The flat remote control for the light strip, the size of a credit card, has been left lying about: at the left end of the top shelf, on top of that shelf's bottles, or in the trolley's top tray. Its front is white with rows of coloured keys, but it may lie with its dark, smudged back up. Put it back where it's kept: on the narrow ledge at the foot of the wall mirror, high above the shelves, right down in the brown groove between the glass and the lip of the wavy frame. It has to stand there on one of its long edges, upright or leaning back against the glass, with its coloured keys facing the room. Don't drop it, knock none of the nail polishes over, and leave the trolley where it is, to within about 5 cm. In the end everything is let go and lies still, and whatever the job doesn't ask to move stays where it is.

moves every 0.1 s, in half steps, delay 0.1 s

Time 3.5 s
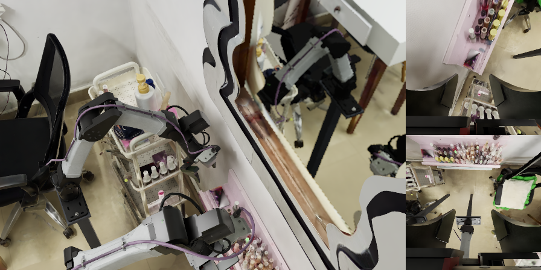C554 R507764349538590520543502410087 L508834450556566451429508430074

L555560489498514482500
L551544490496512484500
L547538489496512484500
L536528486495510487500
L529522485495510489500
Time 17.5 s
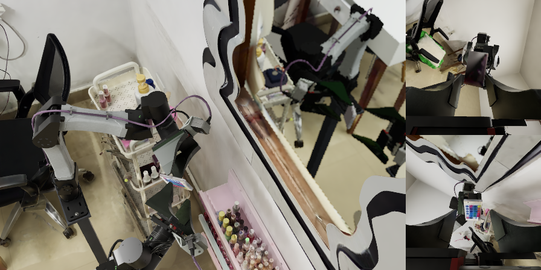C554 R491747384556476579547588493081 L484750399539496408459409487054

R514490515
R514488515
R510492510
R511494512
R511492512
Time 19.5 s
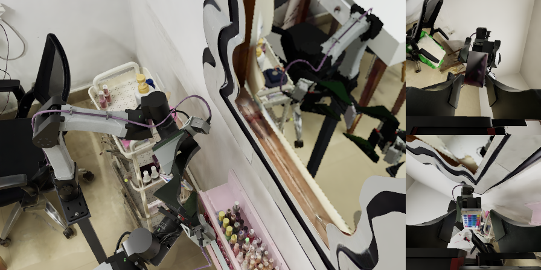C554 R495745389557476579547588493081 L484750399539496408459409487054

R500500500500500502460
R500500500500500502473
R500502500500500502487
R500502500500500502487
R500502500500500502487
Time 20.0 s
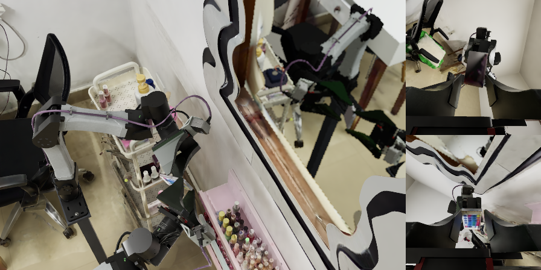C554 R495745389557476579547588493053 L484750399538496408459409487054

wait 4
L500500500500500500522
L500500500500500500522
L500500500500500500518
hold
hold
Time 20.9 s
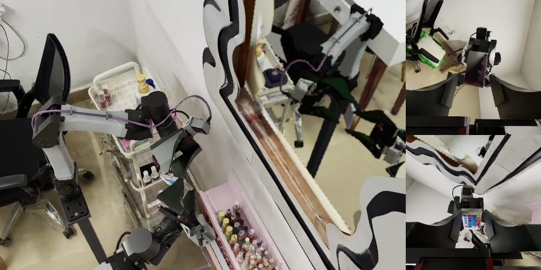C554 R495745389557476579547588493053 L484750399538496408460409487075

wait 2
L492502520
L485502540
L477502559
L475498571
R516492500497506503490 L479494550503502493500
R533482499497512505490 L485492524503504493500
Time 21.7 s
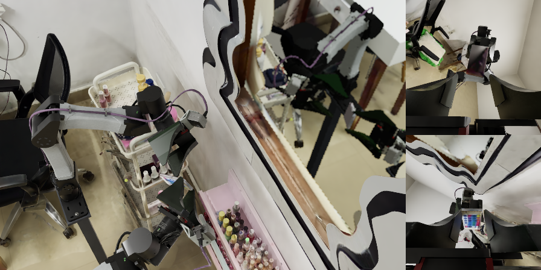C554 R495745389557476579547588493053 L481751407540496408463408488075

R556466495495524507490 L490492509503504493500
R572462492494532510490 L495492505503502493500
R586458489491540512490 L497494505502500491500
R594462489487544515490 L499494504503500493500
R604458487483548516490 L499494504501500494500
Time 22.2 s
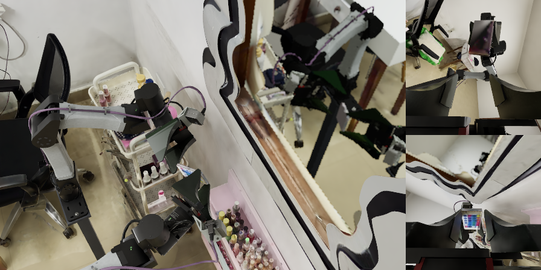C554 R507737389569481570539591486053 L480751409538496407462408488075

R609456483481552517490 L501496504
R615460482477554517490 L501496504
R614468480475556518490 L503502505
R608476477473554518490 L503504505
R597482478471550519490 L505504503
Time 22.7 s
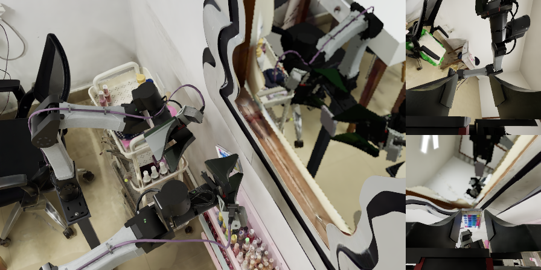C554 R528722388588492547525592470053 L479749409537496407458410488075

R583490477473544518490 L504506501
R573496477473540518490 L504506499
R559504480475534518490 L504506499
R552508484477528516490 L504506499
R538516487479522515490 L504506499
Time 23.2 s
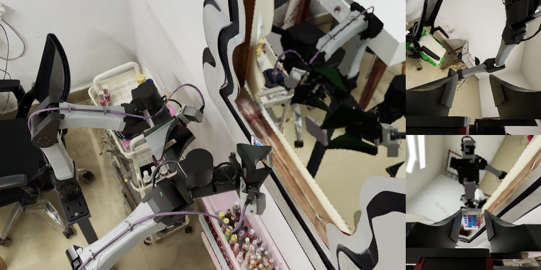C554 R543713386597501524509590458053 L479749409537495407458410488075

R530520489480518513490 L504506499
R517524494484512510490 L502504500
R509524496487506507490 L502504500
R504522499489502507490 L502504500
R504518501491500504490 L502504500
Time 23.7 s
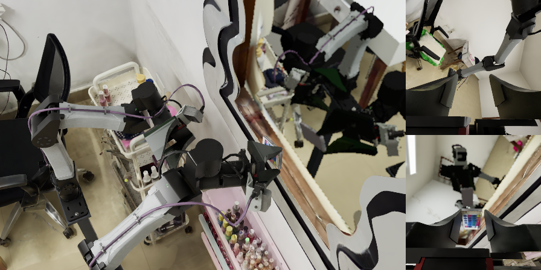C554 R547713385599507516501589454053 L479750409537496407458410488075

R504514501490500502490 L502502500
R507512503492500502490
R505512503492500502490
R505510503
R502506502
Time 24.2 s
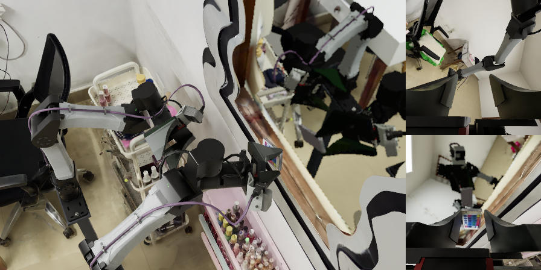C554 R547715385598509515500587451053 L479750409537496407459410488075

hold
hold
hold
hold
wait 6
R514500507
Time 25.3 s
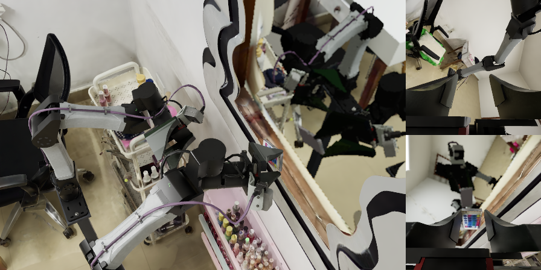C554 R548715385598509515500586449053 L479750409537496407459409488075

R528506514502498502490
R542512521
R549520524
R541530519501496504490
R530532516501496504490
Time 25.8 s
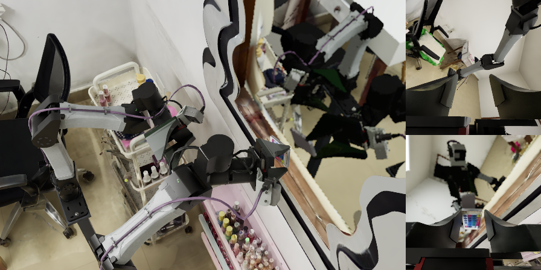C554 R553716389598509515500586449053 L479750409537496407459409488075

R516530509
R513534505
R511536504
R502516498505496497490
R497492495508496492490
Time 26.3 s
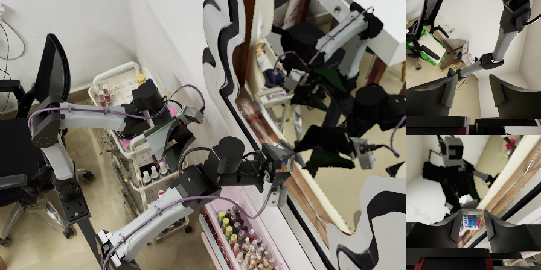C554 R556726391598515515495584447053 L479750409537496407459409488075

R497492495508496492490
R496496493508496492490
R494500493507496494490
R494500493505496497490
R495500495504496499490
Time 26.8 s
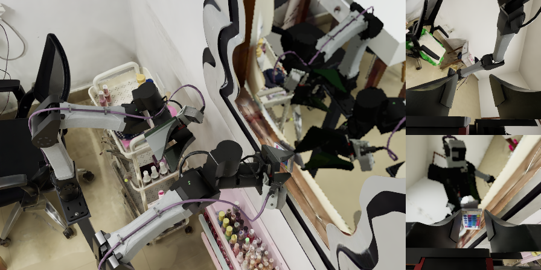C554 R556726391598511515498586449053 L479750409537496407459409488075

R494500493
R494500493
R494500493
R494500493
R494500493
R495500495
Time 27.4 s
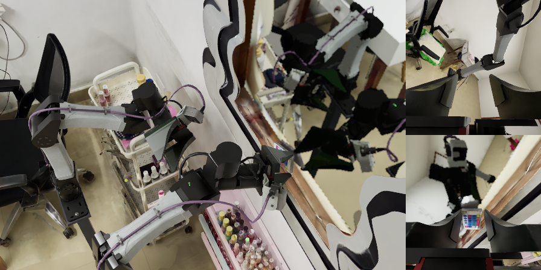C554 R556726390598510516499586449053 L479750409537496407459409488075

hold
hold
hold
hold
R500500500500500500514
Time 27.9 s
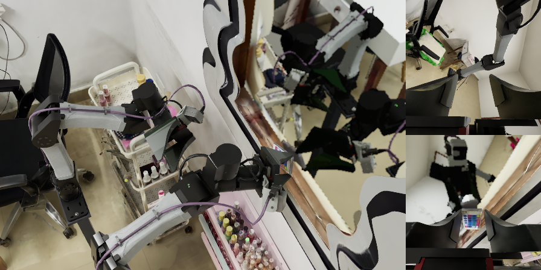C554 R556727390598510517500586450053 L479750409537496407459409488075

R500498500500500500511
R500500500500500500508
hold
hold
hold
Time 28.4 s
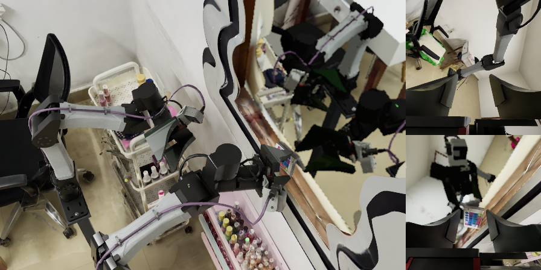C554 R556726390598510517500586450063 L479750409537496407459409488075

R502500491
R507500484
R509500477
R508500473
R507500478
R506500482
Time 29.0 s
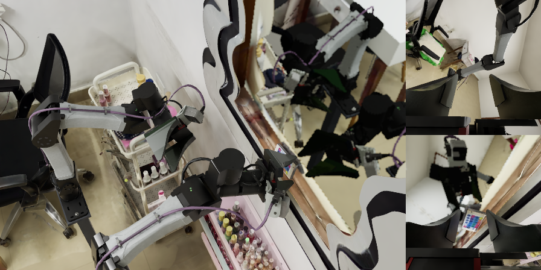C554 R558727386598511516499587450063 L479750409537496407459409488075

R506500488
R504500489
R505500487
R505500487
R504500491
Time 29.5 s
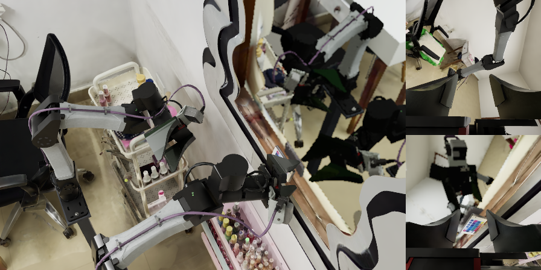C554 R559727383598511516499587450063 L479750409537496407459409488075

hold
hold
hold
R488492491
R473486482
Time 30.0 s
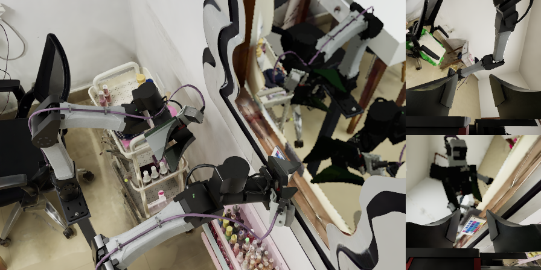C554 R559727382598511517499587451063 L479750409537496407459409488075

R463478472
R456472467
R449476466500500498511
R445486467498500500511
R439498469497500503521
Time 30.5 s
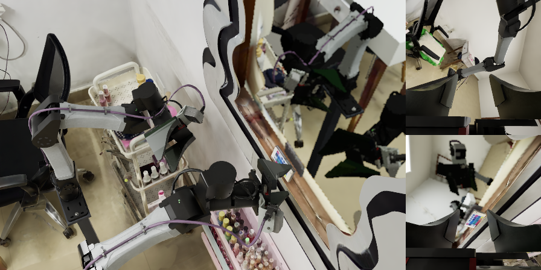C554 R551722376598509517501588452070 L479750409537496407459409488075

R438498469497500503515
R458504479497500503509
R479504490
R500510500
R509520504495500505500
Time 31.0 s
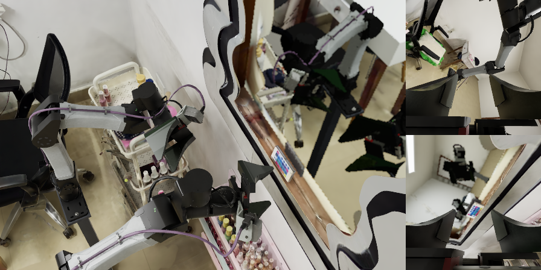C554 R541718371598507517502588452087 L479750409537496407459409488075

R509520504495500505500
R509518504495500505500
R509516504495500505500
R509514504
R509510504
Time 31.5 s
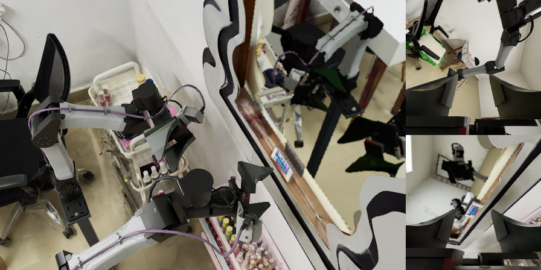C554 R541720371598509517500587451087 L479750409537496407459409488075

R507506503
R504500501
R500492500
R500490498
R500490500
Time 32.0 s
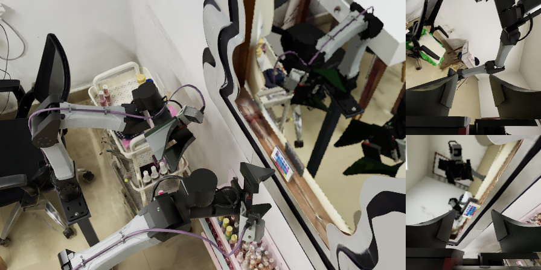C554 R542722372598511517499586450087 L479750409537496407459409488075

R500490498
R498490498
R498494498
hold
hold
hold
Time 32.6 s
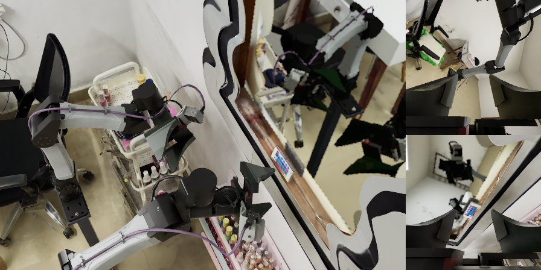C554 R542721372598511517499587450087 L479750409537496407459409488075

hold
hold
hold
hold
hold
